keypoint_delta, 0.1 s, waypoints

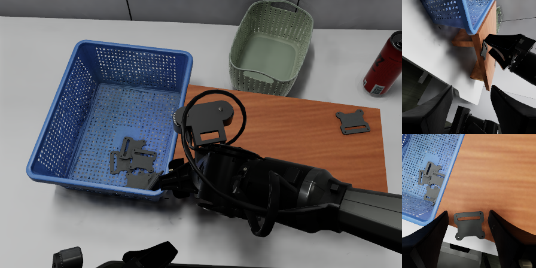R 5 550 238, -12 89 44, 98 3 21, 62. L -54 546 96, 63 44 63, 31 -90 32, 57. Camera 691, 0 88 48, 100 0 0

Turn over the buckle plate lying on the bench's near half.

R507479500511504501501500499 L510500530501496502499504498
